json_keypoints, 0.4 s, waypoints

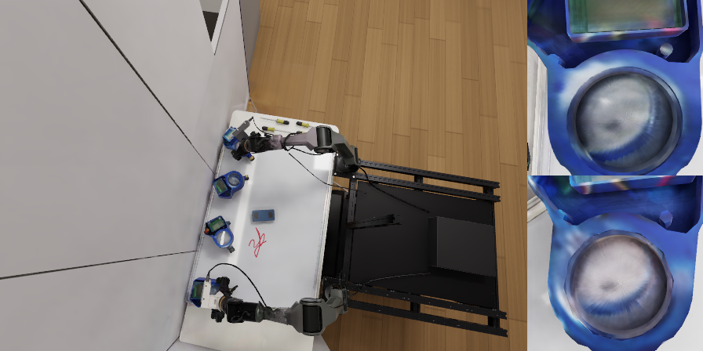R 514 -292 143, 37 -26 -89, -57 -82 0, 100. L 502 378 140, 44 2 -90, 5 -100 0, 100. Camera 342 119 1288, 4 -24 -97, -99 -16 0
{"right": {"points": [469.2, -260.5, 250.2, 548.5, -242.3, 143.4, 479.9, -341.2, 143.4]}, "left": {"points": [449.2, 375.5, 247.1, 505.1, 318.1, 139.4, 499.5, 438.4, 139.6]}}

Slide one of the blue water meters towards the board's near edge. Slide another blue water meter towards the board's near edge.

{"right": {"points": [492.6, -272.6, 191.4, 572.9, -262.4, 84.3, 495.2, -354.3, 84.8]}, "left": {"points": [474.4, 378.2, 194.2, 530.4, 319.8, 87.1, 524.7, 440.1, 86.2]}}
